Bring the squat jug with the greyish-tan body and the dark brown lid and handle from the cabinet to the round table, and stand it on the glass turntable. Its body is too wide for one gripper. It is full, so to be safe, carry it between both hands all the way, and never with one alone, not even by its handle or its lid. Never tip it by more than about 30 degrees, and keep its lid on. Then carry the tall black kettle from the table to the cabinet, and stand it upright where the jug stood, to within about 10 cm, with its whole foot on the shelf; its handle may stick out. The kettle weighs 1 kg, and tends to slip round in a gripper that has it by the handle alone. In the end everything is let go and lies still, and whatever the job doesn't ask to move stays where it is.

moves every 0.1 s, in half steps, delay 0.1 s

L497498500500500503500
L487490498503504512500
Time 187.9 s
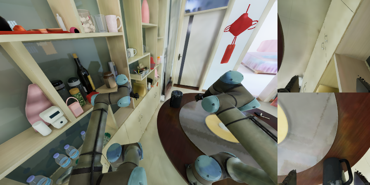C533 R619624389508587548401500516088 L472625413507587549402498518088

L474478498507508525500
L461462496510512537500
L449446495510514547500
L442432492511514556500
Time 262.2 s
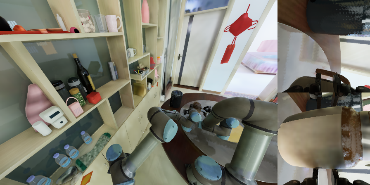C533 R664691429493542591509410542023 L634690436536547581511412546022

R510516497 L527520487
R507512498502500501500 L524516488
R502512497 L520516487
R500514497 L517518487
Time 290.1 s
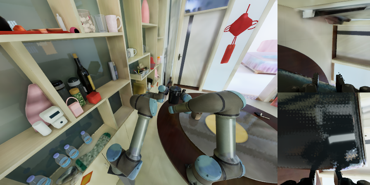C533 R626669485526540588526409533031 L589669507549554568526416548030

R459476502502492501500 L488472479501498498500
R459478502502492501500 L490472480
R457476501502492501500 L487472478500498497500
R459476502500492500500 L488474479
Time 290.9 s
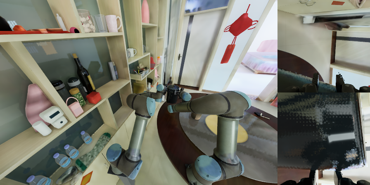C533 R618662484522540589524410535031 L580662504545554571523416549030

R460478500502492501500 L490472480
R459476502502492501500 L487474480501498498500
R458474499502492501500 L487472478500498497500
R458476499502492501500 L488474479
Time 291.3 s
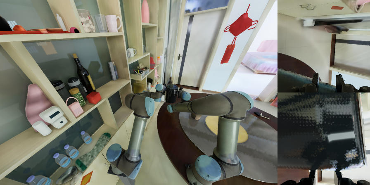C533 R614659483519540590522409536031 L576659502543554572522416550030

R460476500502492501500 L488474479500498497500
R457476501502492501500 L486474482
R460474500502492501500 L488472479501498498500
R457478501500492503500 L487474480
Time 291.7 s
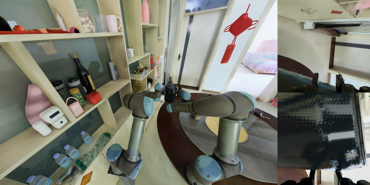C533 R610656482517540590521409536031 L571656501542554573520416550030

R463476500502492501500 L491476478501498498500
R458476499502494501500 L490476480
R460474497502492501500 L488474479500498497500
R457476501500492503500 L487474480
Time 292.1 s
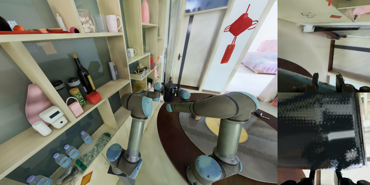C533 R606652481514540591521409537031 L567652499539554575519416551030

R461476499502492501500 L490474480500498497500
R460476500502494501500 L487476480
R458474499502492501500 L485474479501498498500
R458476499499492502500 L487476480
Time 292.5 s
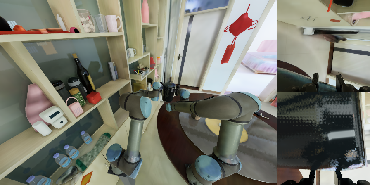C533 R602649481512540591520409537031 L562649497538554576517416551030

R460476497502492501500 L489474482501498498500
R458474499502492501500 L487476480
R458474499502492501500 L487476478500498497500
R458474499502492501500 L487476480498498499500
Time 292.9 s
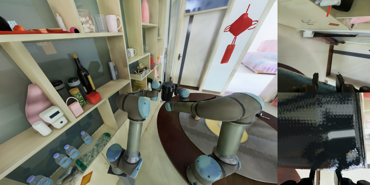C533 R598646480509540591519409538031 L558646495536553577516416551030

R460476497502492501500 L489476482
R457476498502492501500 L486476482501498498500
R460474497502492501500 L487476480
R458474499502494501500 L487476480501498498500
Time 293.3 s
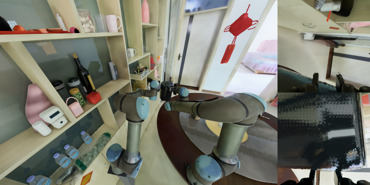C533 R594643479507540591517409538031 L553643493533554577514416552030

R461476499500492503500 L490474480501498498500
R457476498499492502500 L486476482
R458474496502492501500 L487474480500498497500
R457474498502494501500 L486476482
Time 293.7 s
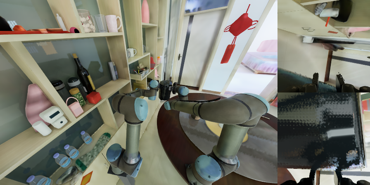C533 R590639479504540591516409539031 L549639492531553579513416552030

R461476496502492501500 L490476480500498497500
R458476496502492501500 L489478482
R461474496502492501500 L488476479501498498500
R460476497500492503500 L487476480
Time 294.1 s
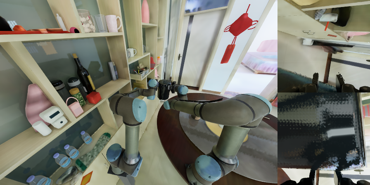C533 R586636478502540592515409539031 L544636490529553579511416553030

R460474497500492503500 L487476480501498498500
R458474496502492501500 L487476483500498497500
R458474496502492501500 L487476480500498497500
R458476496500492500500 L489478482498498499500
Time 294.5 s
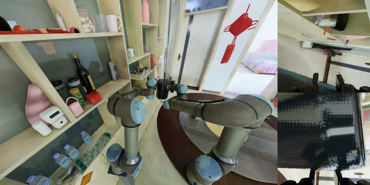C533 R582633477499540592514409540031 L540632488527553580510416553030

R458476496500492500500 L487478480500498500500
R459474495502492501500 L489478482
R458472496502492501500 L487474480501498498500
R458474496500492503500 L486476482
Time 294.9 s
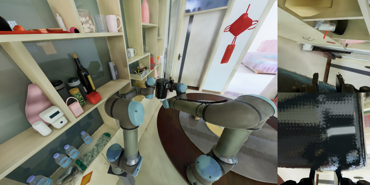C533 R578629476497540592513409540031 L536629486524554581509416553030

R460474493500492503500 L487476480500498497500
R456474495500492503500 L486476482501498498500
R460474493502492501500 L487476480501498498500
R459474495502492501500 L489478482501498498500
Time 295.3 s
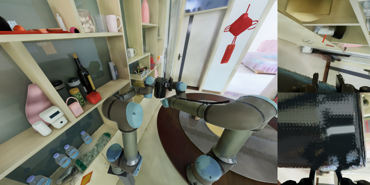C533 R574626476494540591512409541031 L531625484522554582507416553030

R460474493502492501500 L490478480500498497500
R459476495502492501500 L489478482
R460474493502492501500 L488476479500498497500
R459474495502494501500 L489478482
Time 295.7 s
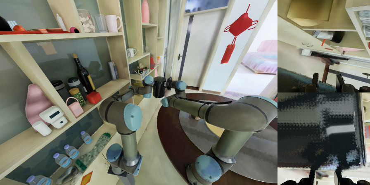C533 R570623475491540591511409541031 L527622482520554582505416554030

R462474491500492503500 L490478480501498498500
R459474492499492502500 L489478482501498498500
R462474491500490503500 L490476480501498498500
R459474495502492501500 L489476482500498497500
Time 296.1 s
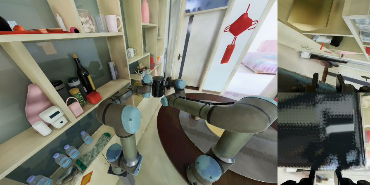C533 R566619474488540591510409541031 L523618479517553583504416554030

R460476493502492501500 L490478480500498497500
R459472492502494501500 L487478480
R460472490500492503500 L487476480501498498500
R459474492502492501500 L489478482500498500500
